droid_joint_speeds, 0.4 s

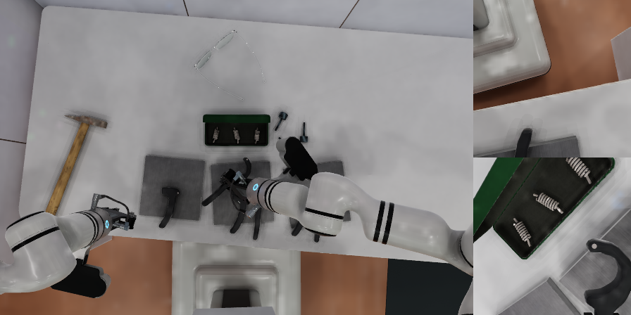R joints 56 93 -156 -89 63 39 123, 289 16 72, 10 46 -88, -72 -58 -38, 17. L joints -29 -75 133 113 121 82 -48, 225 251 101, 1 0 -100, 28 96 0, 28. Camera 303 -5 868, 6 0 -100, -2 -100 0

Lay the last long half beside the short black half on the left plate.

[0.45, 0.25, -0.06, 0.38, 0.56, 0.09, -0.84, 1.00, 0.00, 0.00, 0.00, 0.00, 0.00, 0.00, 0.00, 0.55]
